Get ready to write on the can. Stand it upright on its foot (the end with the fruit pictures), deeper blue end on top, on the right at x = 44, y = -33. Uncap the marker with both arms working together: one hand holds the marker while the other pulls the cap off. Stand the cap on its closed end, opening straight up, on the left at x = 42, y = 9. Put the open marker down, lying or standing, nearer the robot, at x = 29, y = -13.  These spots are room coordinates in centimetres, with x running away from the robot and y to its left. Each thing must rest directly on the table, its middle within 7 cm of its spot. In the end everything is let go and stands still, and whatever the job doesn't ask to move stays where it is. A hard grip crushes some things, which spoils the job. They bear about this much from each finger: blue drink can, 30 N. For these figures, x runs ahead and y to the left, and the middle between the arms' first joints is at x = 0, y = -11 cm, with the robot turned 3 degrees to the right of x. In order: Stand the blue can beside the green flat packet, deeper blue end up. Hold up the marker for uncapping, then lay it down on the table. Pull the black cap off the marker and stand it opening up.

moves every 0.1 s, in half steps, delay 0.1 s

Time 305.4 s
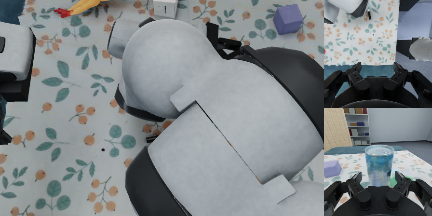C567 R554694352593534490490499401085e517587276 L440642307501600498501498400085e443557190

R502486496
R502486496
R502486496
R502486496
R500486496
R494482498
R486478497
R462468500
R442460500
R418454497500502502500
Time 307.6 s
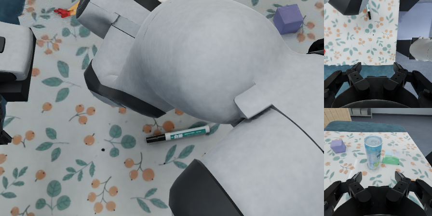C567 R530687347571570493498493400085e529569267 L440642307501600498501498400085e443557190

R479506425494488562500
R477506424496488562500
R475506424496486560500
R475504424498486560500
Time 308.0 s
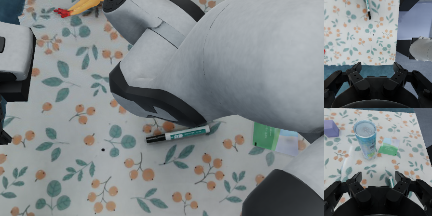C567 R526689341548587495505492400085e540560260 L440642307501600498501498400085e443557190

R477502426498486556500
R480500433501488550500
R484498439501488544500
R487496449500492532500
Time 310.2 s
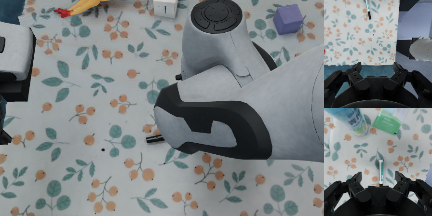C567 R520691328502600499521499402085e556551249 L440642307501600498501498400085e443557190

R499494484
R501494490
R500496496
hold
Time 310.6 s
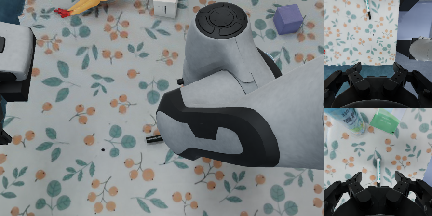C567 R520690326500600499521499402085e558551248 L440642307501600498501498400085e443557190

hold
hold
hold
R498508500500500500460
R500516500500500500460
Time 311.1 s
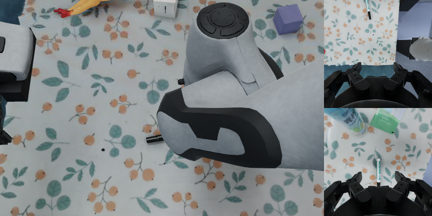C567 R520690326500600500521500402084e558551247 L440642307501600498501498400085e443557190

R500534500500500500460
R502552502500502498469
R502572504500502498483
R502580506498500496495
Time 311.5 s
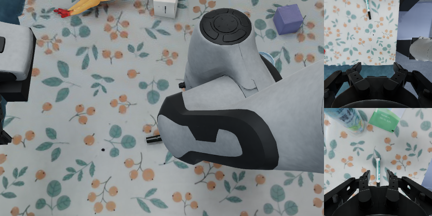C567 R519692325498600500521501402041e557551248 L440642307501600498501498400085e443557190

R502578506
R501570508
R501558512
R499546514
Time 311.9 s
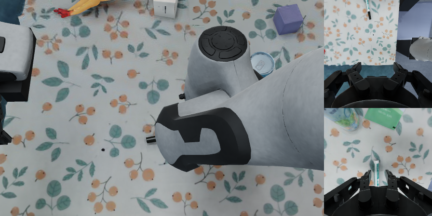C567 R520702324499600500521500402038e552554254 L440642307501600498501498400085e443557190

R497538516
R495530516
R493528516
R493530516
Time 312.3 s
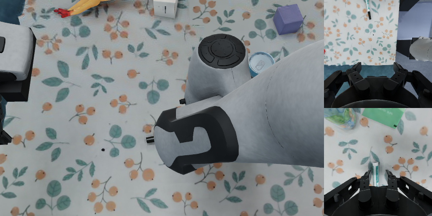C567 R521706324499600500521500402038e549555257 L440642307501600498501498400085e443557190

R493530516
R495530516
R495528518
R495524518
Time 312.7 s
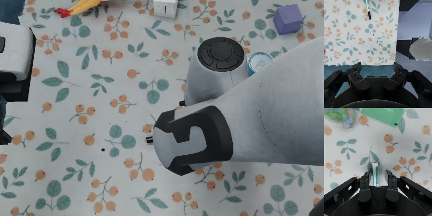C567 R521707324499600500521500402038e548556258 L440642307501600498501498400085e443557190

R495520518
R493518516
R493516516
R493514514
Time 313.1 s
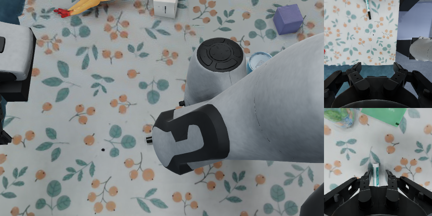C567 R520708324499600500521500402038e547557259 L440642307501600498501498400085e443557190

R495512512
R497510510
R498510508
R498510508
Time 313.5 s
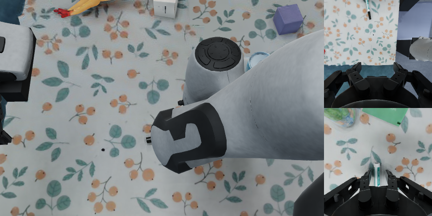C567 R520709325500600500521500402038e546557260 L440642307501600498501498400085e443557190

R498510508
R498508506
R496506506
R498506506
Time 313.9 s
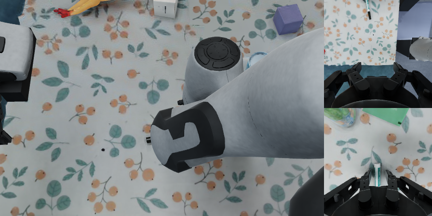C567 R520710325500600499521500402038e546557260 L440642307501600498501498400085e443557190

R498504504
R498504504
R498504502
R498502502
R498502502
R498502502
R498502502
R498502502
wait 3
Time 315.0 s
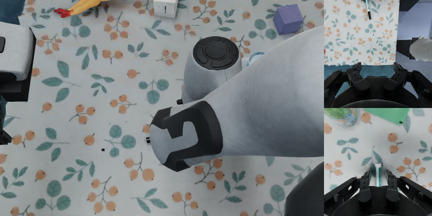C567 R520710326500600500521500402038e545558261 L440642307501600498501498400085e443557190

hold
hold
hold
hold
R500500500500502500462 L500500500500500500470
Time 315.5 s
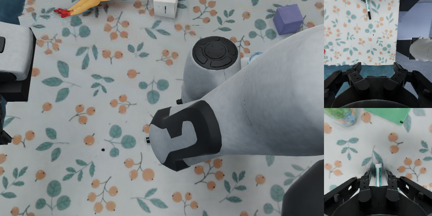C567 R520710326500600499521499402038e545558261 L440642307501600498501498400085e443557190

R500500500500502500462 L500500500500500500470
R500500500500500500463 L500500500500500500471
R500500500500500500478 L500500500500500500487
R500500498500502500485
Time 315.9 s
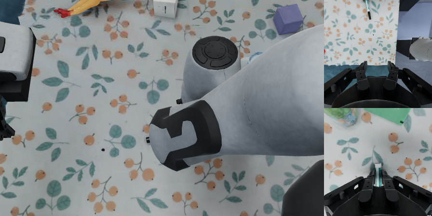C567 R520710326500600500521499402015e545558261 L440642307501600498501498400055e443557190

R500500498500502500485
R500500498500502500485
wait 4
R500492498
R500484498
R498466498500502502490
R498446498500506502490
R492430498499514508490
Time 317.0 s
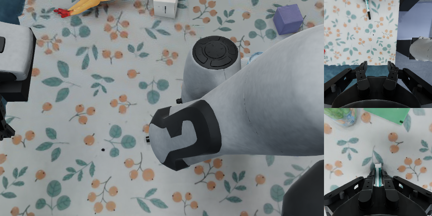C567 R520710326500600500520500402015e546558260 L440642307501600498501498400055e443557190

R490418497497522512490
R486422495497532518490
R485430491495540522490
R485440491494544524490
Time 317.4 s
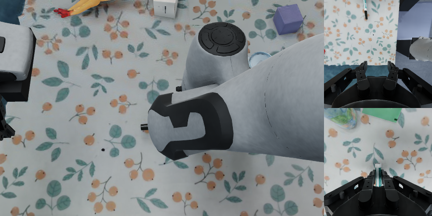C567 R517702328494600500508500400015e550555256 L440642307501600498501498400055e443557190

R487448487493546524490
R487452485491548523490
R487452483489548523490
R485452485486546525490
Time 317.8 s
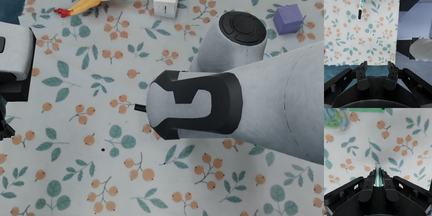C567 R514696329482598500483497401015e553553252 L440642307501600498501498400055e443557190

R483450485486546525490
R483450487486546525490
R481450487484546525490
R481450487482546527490
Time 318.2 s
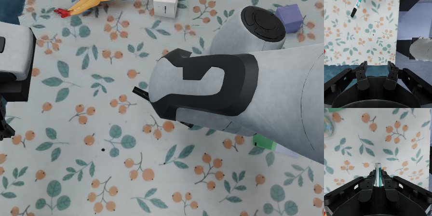C567 R511692329472596499464489408015e555552250 L440642307501600498501498400055e443557190

R481450489480544527490
R481450491480544527490
R480450493478544527490
R478450495478542527490
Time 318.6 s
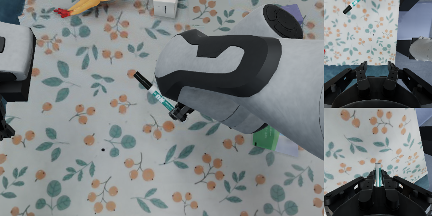C567 R507687328459591499443473422015e558551248 L440642307501600498501498400055e443557190

R478450497476542527490
R478450497474540526490
R478452499474540526490
R480452499472540528490
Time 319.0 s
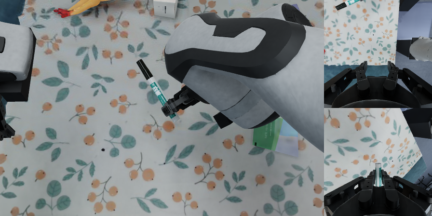C567 R504682328448585499432458440015e559550246 L440642307501600498501498400055e443557190

R480452499472540528490
R482454499470538528490
R482452499470538528490
R482454499468536528490
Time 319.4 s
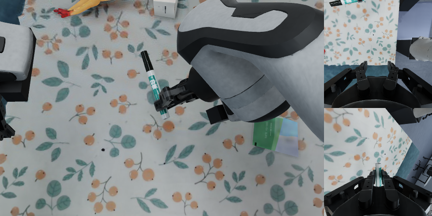C567 R500679328439579499428444460015e560550246 L440642307501600498501498400055e443557190

R482454499466534528490
R482454499464534528490
R482454501464534528490
R482456501464532526490 L504506504500500496500
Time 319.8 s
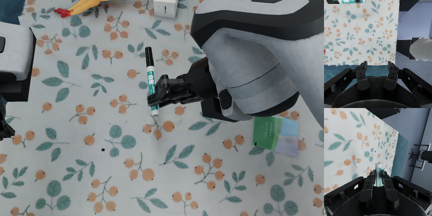C567 R496674328428569499431428487015e561550246 L440642307501600498501498400055e443557190

R482458501464530526490 L505510508502502492500
R482460501462528528490 L515524519505504480500
R482460501460528528490 L526538532510506471500
R484464503458528527490 L535556542513510459500
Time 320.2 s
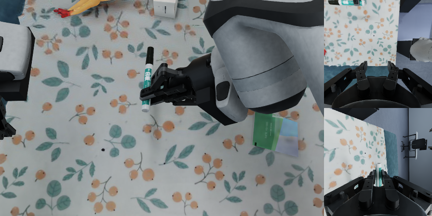C567 R493670328420560499441420512015e561550246 L441643308504600500501500400055e442556191

R484468503458526525490 L541570551515510453500
R484472503456524525490 L545576555515512449500
R484476505456522525490 L545578557515512449500
R484478505454520525490 L544576559515512451500
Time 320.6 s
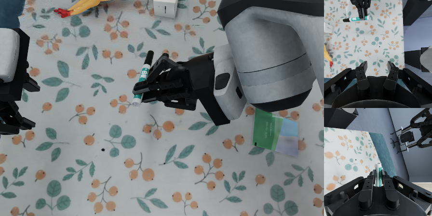C567 R489665328413549500455419537015e562550247 L446650315528596508498509400055e437554196

R484478507454520525490 L542576561517510451500
R484478507454518525490 L540576561519510453500
R482478507454518525490 L536576560519508455500
R482478507454516525490 L534578560519508457500
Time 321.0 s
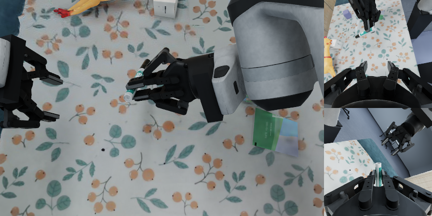C567 R486663328407537500470425559015e560551250 L454660322554583514496519402055e430551209

R482480507452514527490 L532576564519508457500
R484480507452512527490 L528574570521508459500
R484480507450510527490 L525574574520508461500
R486482507454508523490 L525576576520508463500
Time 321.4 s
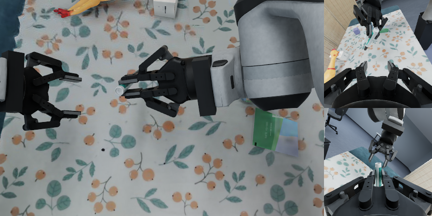C567 R483660328403525500484438577015e559552253 L461668328575563521501531405055e429550228

R486484507459508521490 L525578574520508467500
R490486505469506518490 L532572564518508475500
R494488504477504515490 L539566555513506483500
R498490502485500509490 L550546541509504491500
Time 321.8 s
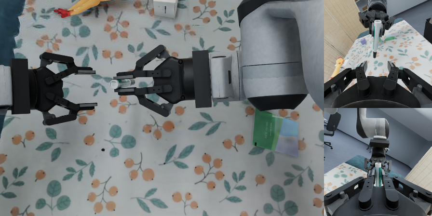C567 R480658329401516501493453588015e557554256 L467675335586545524506539408055e440552251

R500490502492500505490 L554524529506502496500
R502488502496498504490 L545508521506502498500
R502488502 L539496514506500500500
R502490500 L531496514
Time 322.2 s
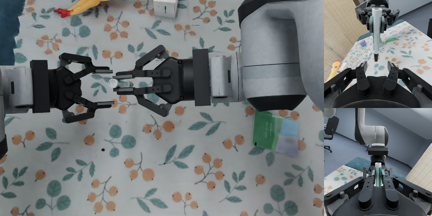C567 R480658329401514501495457590015e556554257 L474680338588541523505540409055e446555261

R502490500 L529498512506498502500
R502490498 L527496510
R502490498 L526496508
R502490498 L522494507
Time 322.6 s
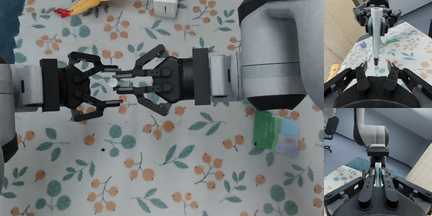C567 R480658330401514501495457590015e556554257 L478680339588541523505540409055e447555261

R502490498 L522494507
R502490498 L518492507
R502492500 L518492507
R502496498 L516490505
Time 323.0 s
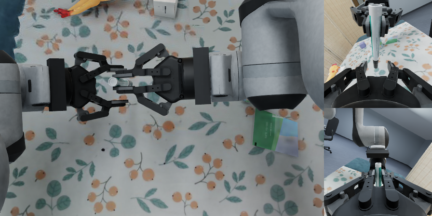C567 R480657330401513501495457590015e557554257 L481680339588541523505541409055e448555261

L512490505
R500500496 L508490504
R500502496 L506490504
R500502496 L504490504
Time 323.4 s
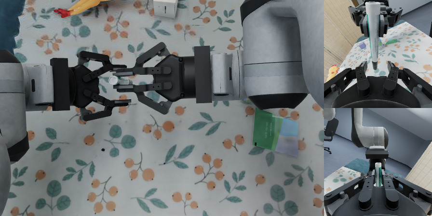C567 R480657330401512501495457590015e557554257 L482680339588541523504541409055e448555260

R500502496 L504492502
R500502496 L502494498
R500502496 L500498496
R500502496 L500500494
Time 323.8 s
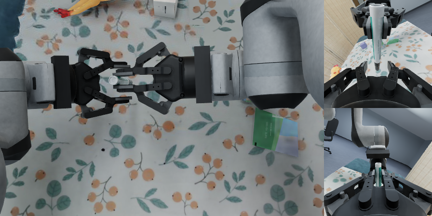C567 R480657330401512501495457590015e557554257 L483679340588541524505542409055e448555259

R500502496 L500500494
R500502496 L500500494
L500500494
L500500494
L500500494
L502498496
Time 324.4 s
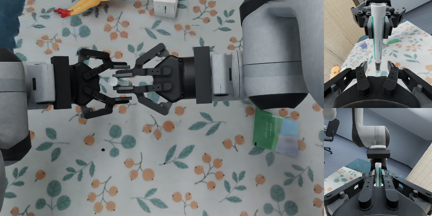C567 R480657329401513500494457590015e557554258 L483679340588541524505542409055e448555259

hold
hold
hold
hold
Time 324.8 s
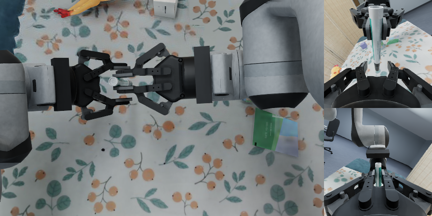C567 R480657329401513500494457590015e557554258 L483678340588541525506542410055e448555259

hold
hold
L500502500500500500460
L500502500500500500460
L500502500500500500460
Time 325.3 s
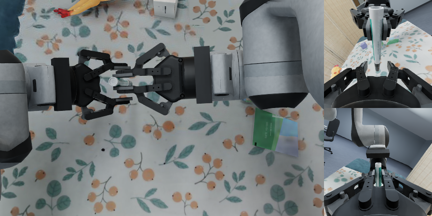C567 R480657329401513500494457590015e557554258 L483678340588541525506543410046e448555258

L498502500500500500462
L498502500500500500476
L498502500500500500485
L498502500500500500485
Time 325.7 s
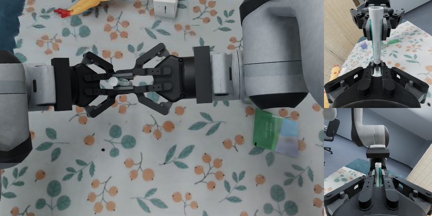C567 R480657329401513500494457590015e557554258 L483678340588541525506543410015e448555258

L498502500500500500485
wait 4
L500508504
L500514506
L501526512
L503538518
L504550524
L504558526
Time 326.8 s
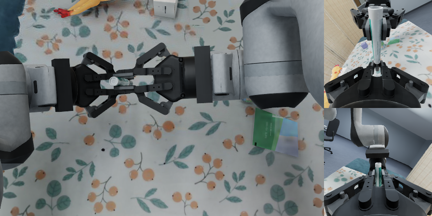C567 R480658330401513500494458590015e557554258 L483679340588540526508543410015e448555259

R496494498 L502558528
R494488496 L500558530500506504490
R494484496 L498560532500504506490
R492480494 L498560534499504508490
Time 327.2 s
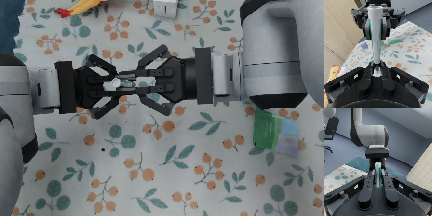C567 R481660330401515501494458591015e556555259 L484681340589538526508543410015e450557262

R492476494 L496564534498504508490
R491474491500498506490 L494562532498504508490
R489472489500498506490 L494564534498502508490
R489470487499498508490 L492568534498502508490
